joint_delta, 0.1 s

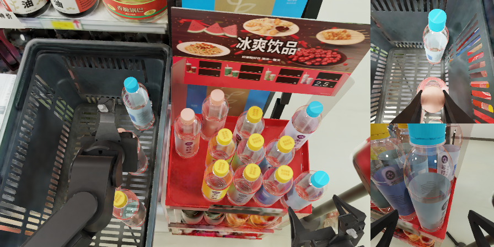R joints 13 6 -2 -123 -7 -2 40, 378 -226 111, 94 1 -34, 1 -100 -1, 99. L joints 72 -34 -79 90 76 38 -49, 595 135 189, 62 -22 -76, -29 -96 3, 28. Camera 309 70 870, 39 -10 -92, -24 -97 0

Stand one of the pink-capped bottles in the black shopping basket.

R500500500500500500500499 L498499498501501500502515
